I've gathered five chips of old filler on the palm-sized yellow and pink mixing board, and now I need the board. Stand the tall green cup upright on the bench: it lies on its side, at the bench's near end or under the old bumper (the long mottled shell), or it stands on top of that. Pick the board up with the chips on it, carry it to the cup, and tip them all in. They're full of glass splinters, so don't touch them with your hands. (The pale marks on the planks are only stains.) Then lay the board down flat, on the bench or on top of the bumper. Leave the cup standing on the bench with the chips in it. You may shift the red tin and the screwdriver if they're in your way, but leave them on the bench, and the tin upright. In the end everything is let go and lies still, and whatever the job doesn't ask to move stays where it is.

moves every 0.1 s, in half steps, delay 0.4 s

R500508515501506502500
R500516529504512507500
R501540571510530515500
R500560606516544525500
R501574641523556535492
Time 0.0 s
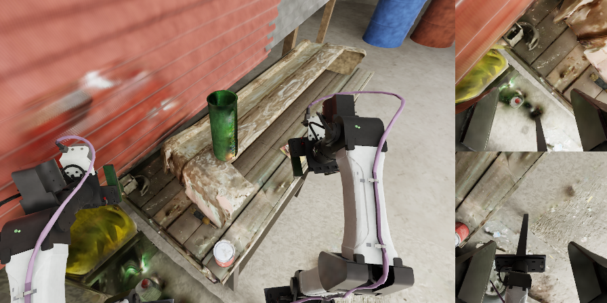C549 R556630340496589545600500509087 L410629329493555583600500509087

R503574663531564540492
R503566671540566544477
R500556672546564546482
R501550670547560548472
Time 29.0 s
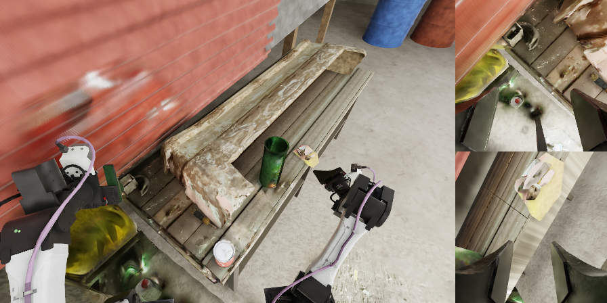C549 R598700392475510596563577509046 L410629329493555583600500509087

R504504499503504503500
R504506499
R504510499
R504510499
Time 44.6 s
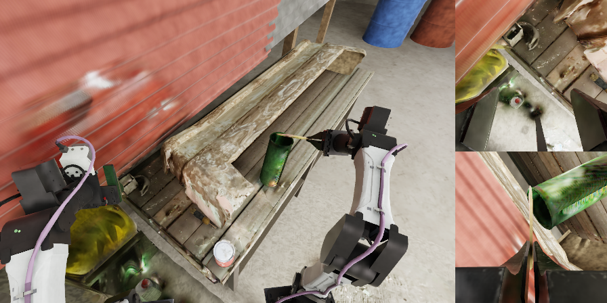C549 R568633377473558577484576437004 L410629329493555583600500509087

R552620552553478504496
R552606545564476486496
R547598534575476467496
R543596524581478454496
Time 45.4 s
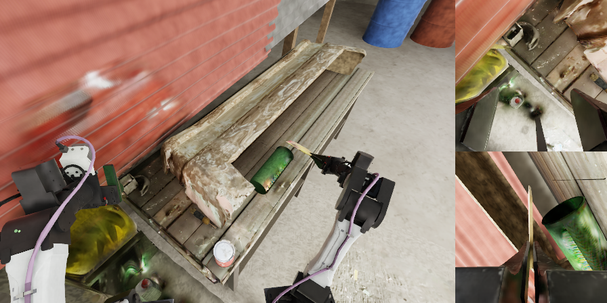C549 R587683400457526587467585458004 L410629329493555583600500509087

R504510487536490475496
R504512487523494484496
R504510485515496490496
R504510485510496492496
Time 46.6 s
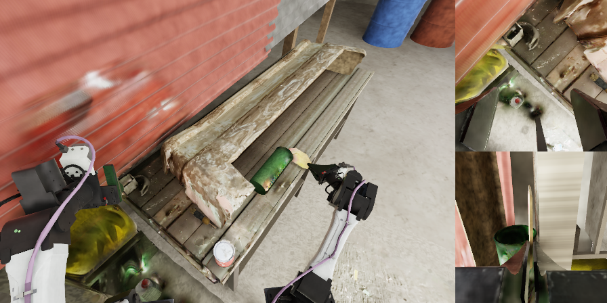C549 R591702404453501588496600496004 L410629329493555583600500509087

R497502497
hold
hold
hold
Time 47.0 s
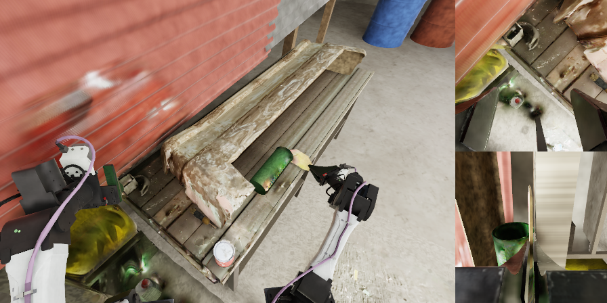C549 R592703402453500588498600499004 L410629329493555583600500509087

hold
hold
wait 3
R500500500498500501514
R500500500498500501513
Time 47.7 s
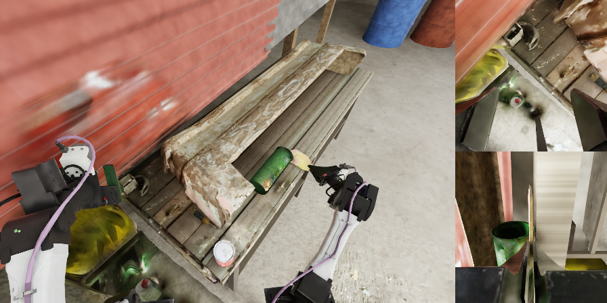C549 R592703402453500588499600499004 L410629329493555583600500509087

R500500500498500501510
hold
hold
hold
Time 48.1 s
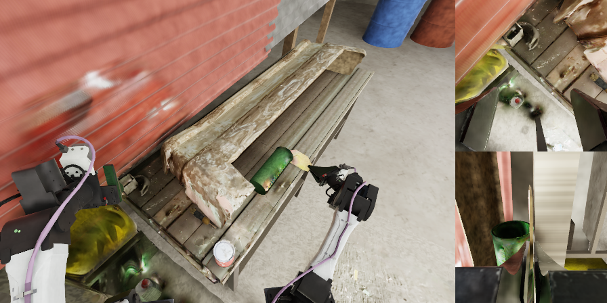C549 R592704402453500588498600499011 L410629329493555583600500509087

R501500502499500502514
R501498502500500500514
R501498502500500500508
hold
hold
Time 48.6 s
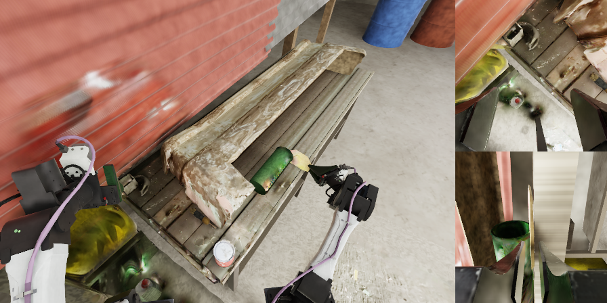C549 R592704402453500588498600499019 L410629329493555583600500509087

hold
R508498500500502500515
R515498498500502500515
R534498491500508500509
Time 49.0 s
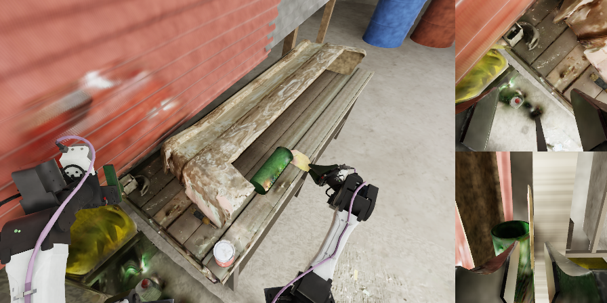C549 R592704402453500588498600498030 L410629329493555583600500509087

R552498485501512498500
R568496477502514499500
R575496475502516499500
R570496473502516499500
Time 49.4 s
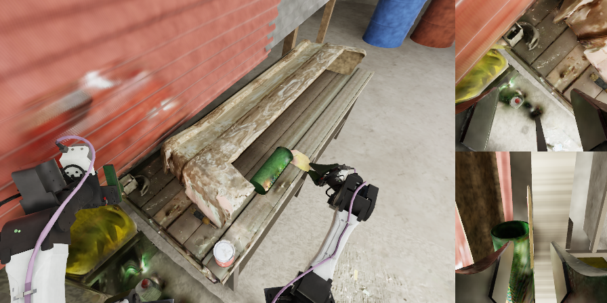C549 R592704402453501588497600498044 L410629329493555583600500509087

R563496476502514499500
R545496481502510499500
R532496488502508499500
R516496494
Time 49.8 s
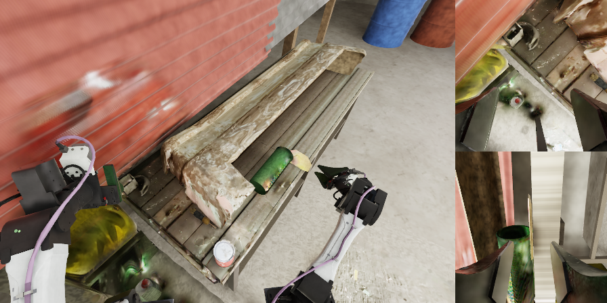C549 R603704398460501592497600498044 L410629329493555583600500509087

R507496498
R504496499
R504496499
R504496499
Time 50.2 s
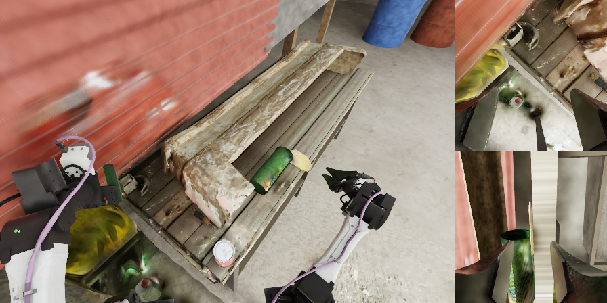C549 R610704395466501594497600498044 L410629329493555583600500509087

R504496499
R504496501
R504496499
R504496499
R502496501
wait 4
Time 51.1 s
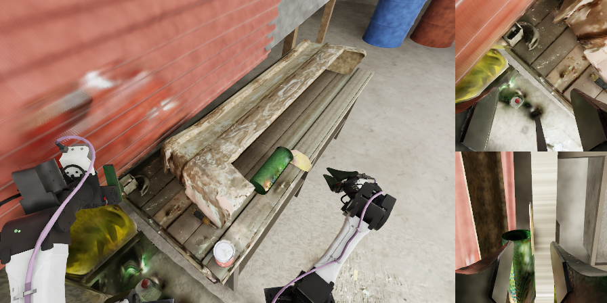C549 R610704395466501594496600498044 L410629329493555583600500509087

hold
hold
R500496500496498499500
R500492500494496500500
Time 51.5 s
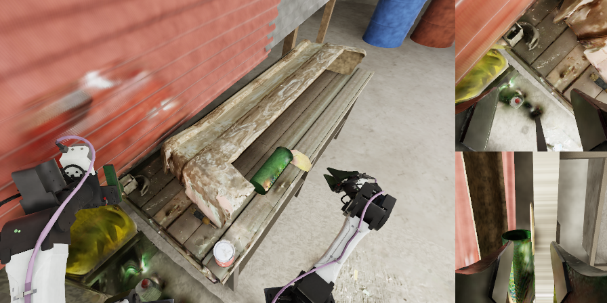C549 R610704395466500594497600499044 L410629329493555583600500509087

R496478499489492501500
R494462498483488502500
R487440494479484500500
R482422491479482500500
R469426485479480502500
R458442478473478507500
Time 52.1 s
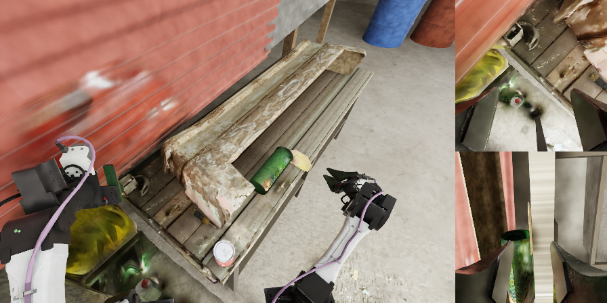C549 R610705395465503594495600496044 L410629329493555583600500509087

R445458474470476510507
R437460474470476510507
R428450476473474507510
R420440482478472504507
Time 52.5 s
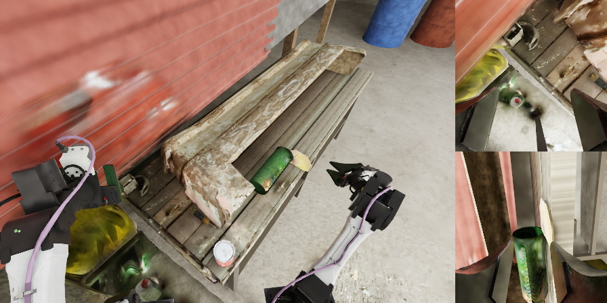C549 R610693395461510591498599488044 L410629329493555583600500509087

R411432486479470500510
R407432485480470497507
R403436484479470494511
R400442481478468490508
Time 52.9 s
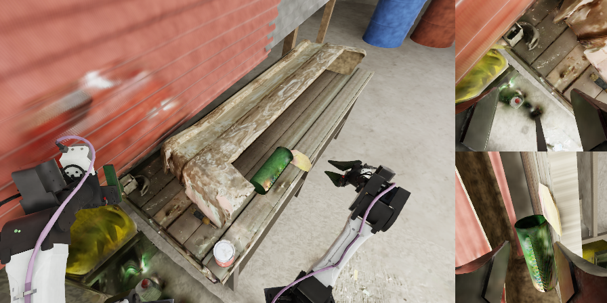C549 R605690392454521586495596474055 L410629329493555583600500509087

R394448479475466485512
R387452475474464480508
R376454470472458474513
R368456466469454469508
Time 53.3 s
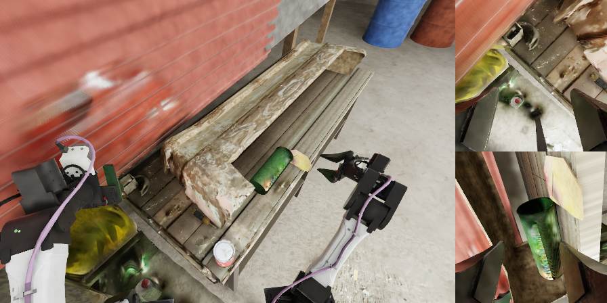C549 R594683393444530578502594466069 L410629329493555583600500509087

R363464464465450455505
R359478461459448447500
R383506457449458443500
R411534455444470441500
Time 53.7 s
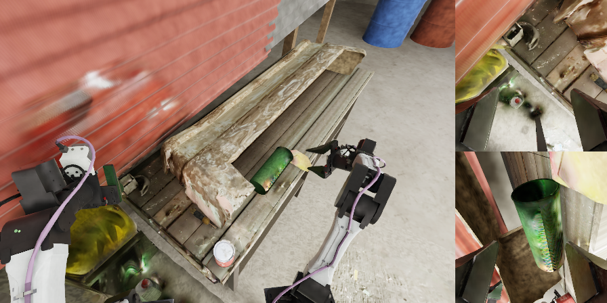C549 R580679394437544564520589459084 L410629329493555583600500509087

R452562447442486453500
R480570443446496464500
R496554445456500478500
R502530455468500487500
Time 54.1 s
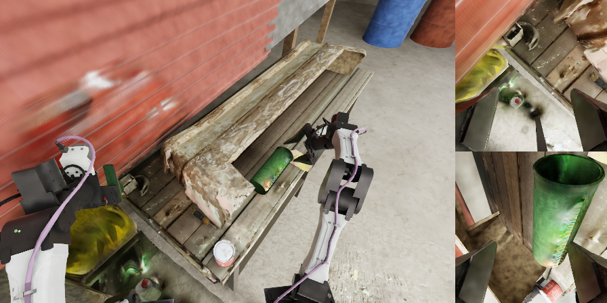C549 R559671398442567545555574461086 L410629329493555583600500509087

R498514462478500496500
R493510465481498501500
R489510466481498503500
R487510465481498503500
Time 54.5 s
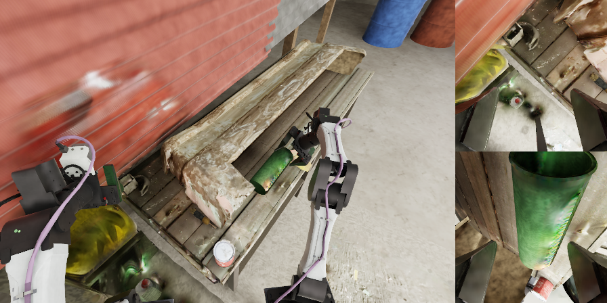C549 R556678395455584531568555451086 L410629329493555583600500509087

R488508470482498503500
R490506476487498503500
R490504483491498502500
R492500490
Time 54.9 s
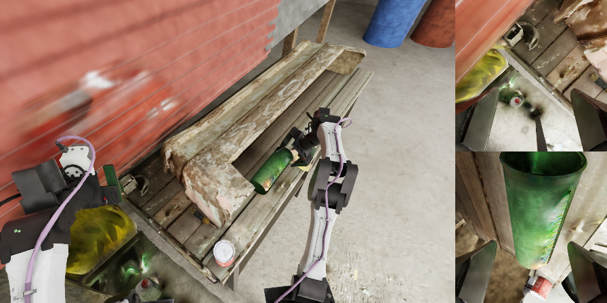C549 R556678394457585529569552450086 L410629329493555583600500509087

R495498496
R496498499
hold
hold
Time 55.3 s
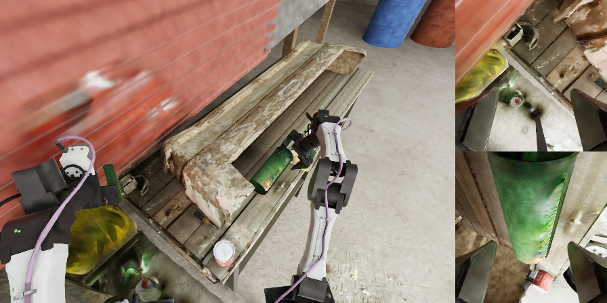C549 R556679391456587524568550446086 L410629329493555583600500509087

hold
R497506503
R495510503
R486524505
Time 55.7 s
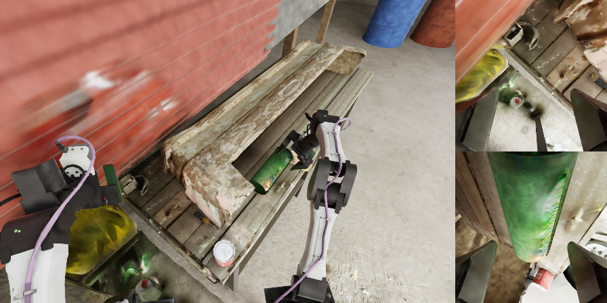C549 R555679390456587523569549446086 L410629329493555583600500509087

R481538507
R476548512502504501500
R476544520508506500500
R482532526511506499500
R490516528513506497500
R497508526514506495500
R500512521509506496500
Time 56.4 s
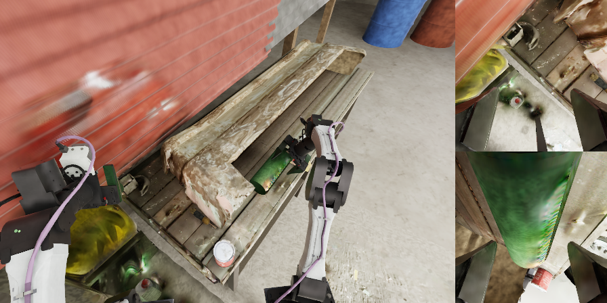C549 R551686389455587518569547445086 L410629329493555583600500509087

R502514517507506496500
R502514515505506495500
R503516513505504495500
R504516509503504497500
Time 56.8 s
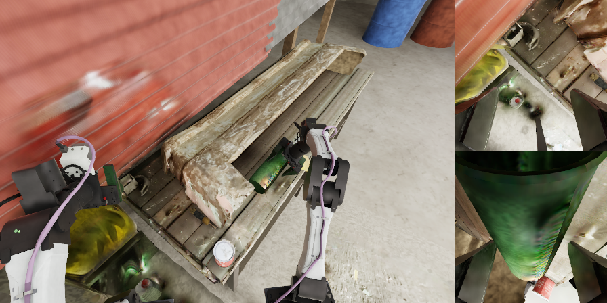C549 R548690391453586520568550446087 L410629329493555583600500509087

R506514508503504497500
R506514508503504497500
R506514508503504497500
R506514508503504497500
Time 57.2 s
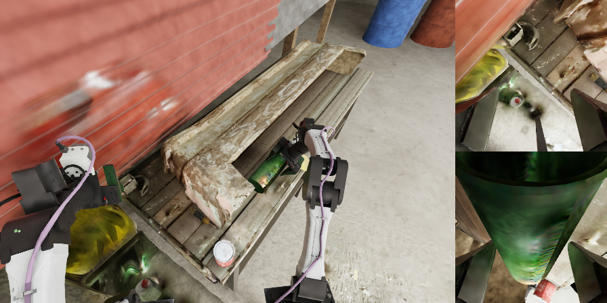C549 R547691392454586522568550447087 L410629329493555583600500509087

R507514506503504497500
R505510504
R506504502
R506504500
R506504500
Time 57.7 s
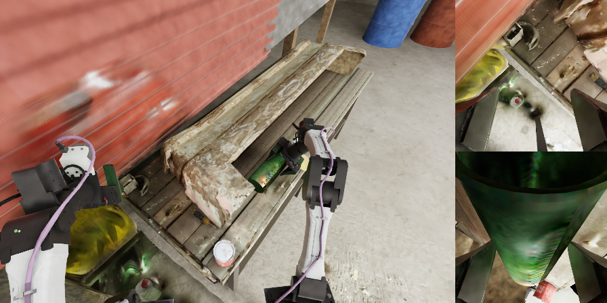C549 R547692393454586523568550447087 L410629329493555583600500509087

R506502500
R506504500
R506504500
R506502500
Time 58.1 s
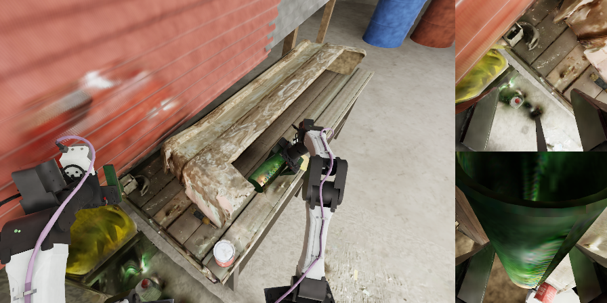C549 R547692393454586523567551446087 L410629329493555583600500509087

R506502500
R506502500
R506502500
R506504500499502496492
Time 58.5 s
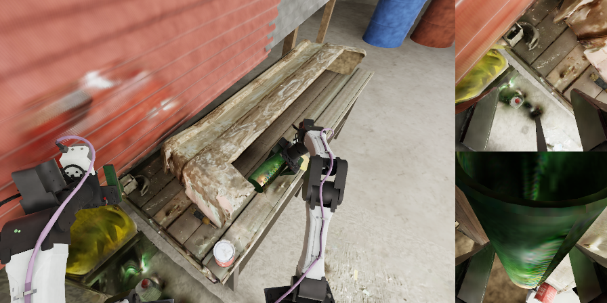C549 R546692393454586523567551446087 L410629329493555583600500509087

R506502500499502496492
R506502500499502496492
R506502500
R506502500
R506502500
R504502499
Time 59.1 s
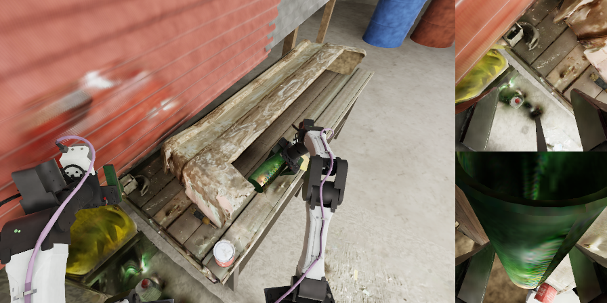C549 R547692393454586524567551446087 L410629329493555583600500509087

R504502499
R504502501
hold
hold
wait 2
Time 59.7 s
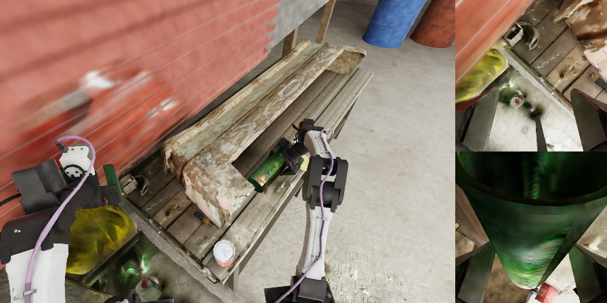C549 R547692393455586524567550445087 L410629329493555583600500509087

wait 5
R502494499505498497490
R501488498508498494490
R501466496520498487490
R500444494530498481490
R495424496542494476490
R490404508554492476490
R484394520565488474490
R482392526571486476490
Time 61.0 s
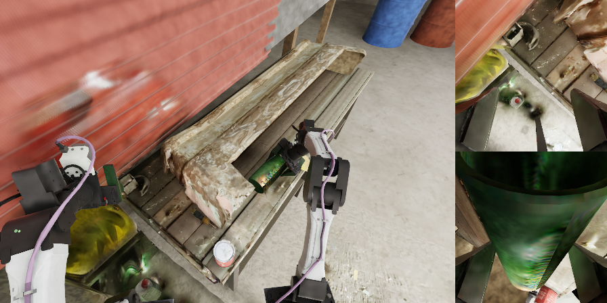C549 R548692391459587526568549445087 L410629329493555583600500509087

R481394532573482476490
R480398536572480478490
R481402538573480476490
R482404536573478475490
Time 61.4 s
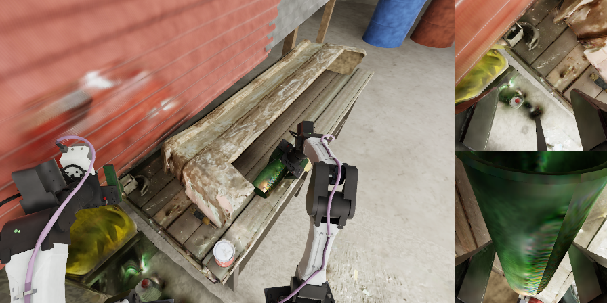C549 R549687385475589539576543451087 L410629329493555583600500509087

R482406536574478471490
R484410535573478468490
R486414536574476466490
R489418534572476466490
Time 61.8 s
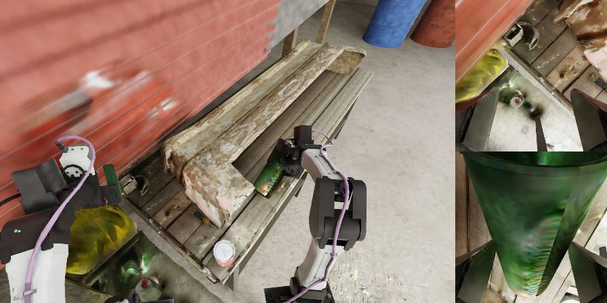C549 R547681383484580558584542464087 L410629329493555583600500509087

R490420530568476463490
R486420527566476462490
R485422523564476462490
R484424520563476461490
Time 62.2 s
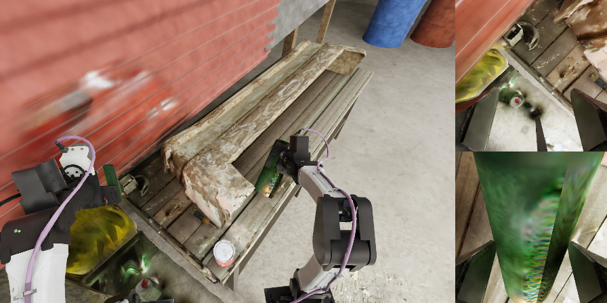C549 R546677383491565575591536479087 L410629329493555583600500509087

R485430519561476461490
R483434516559476460490
R482438514554476463490
R482440514549476464490
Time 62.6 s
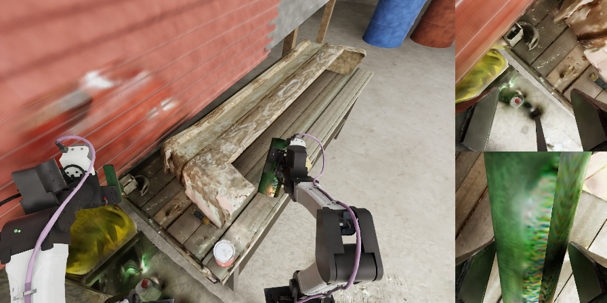C549 R546674383496547588597524492087 L410629329493555583600500509087

R479444515541478470490
R477448516535478477490
R474450520527480485490
R472452519523480492490
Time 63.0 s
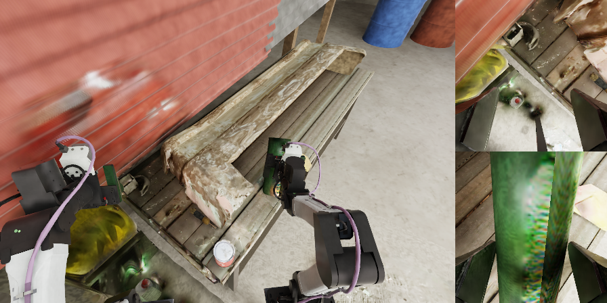C549 R546673382498529596600508500087 L410629329493555583600500509087

R470454517520480495490
R470454517519480497490
R470454517518482497490
R470454517517482498490
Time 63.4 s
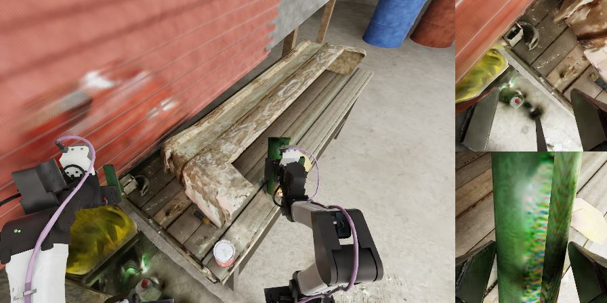C549 R548672382499521598600498502087 L410629329493555583600500509087

R471456515516484500490
R473458515516484502490
R478464513514488502490
R485472510510492503490
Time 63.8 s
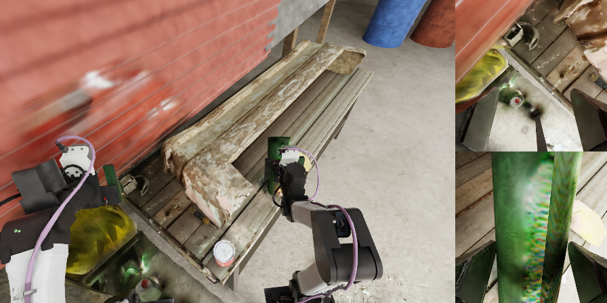C549 R548672382498520598600495503087 L410629329493555583600500509087

R492478508506496502490
R496486505
R501494502
hold
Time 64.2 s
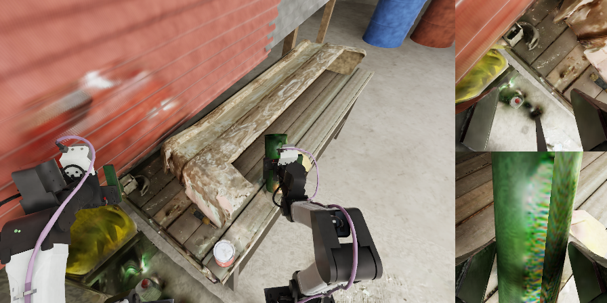C549 R545669383492515599600495509087 L410629329493555583600500509087

hold
hold
R502500501
R499502502502502501490
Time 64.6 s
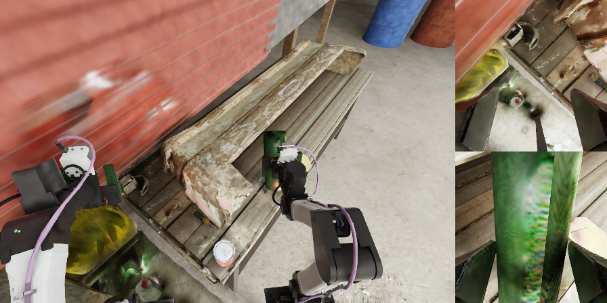C549 R544666384490513599599495510087 L410629329493555583600500509087

R495502505506502502490
R489502509508502502490
R485504510510502501490
R486504513512502501490
R480504511514500502490
R475504510514498502490
R471502509514496502490
R465500507514492502490
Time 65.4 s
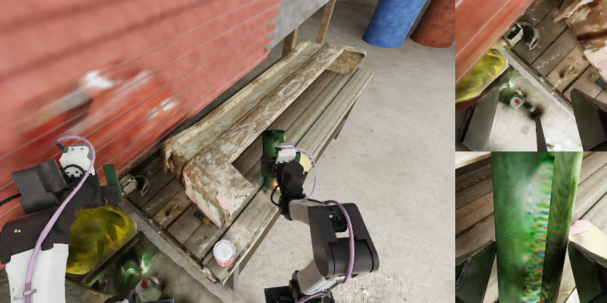C549 R543667386491510599599495509087 L410629329493555583600500509087

R466498503514490502490
R465496501512490503490
R465492499510488503490
R466490497508488502490
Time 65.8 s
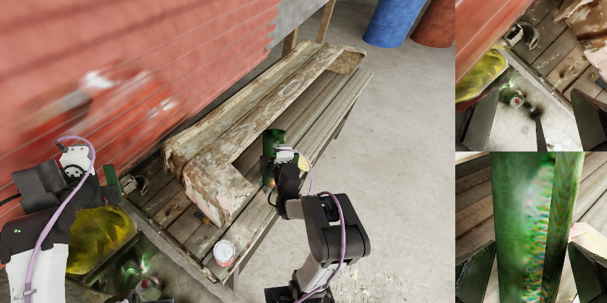C549 R543669388495506600600494505087 L410629329493555583600500509087

R466490495508486502490
R466492495506486502490
R471498494504488501490
R479508494500490500490
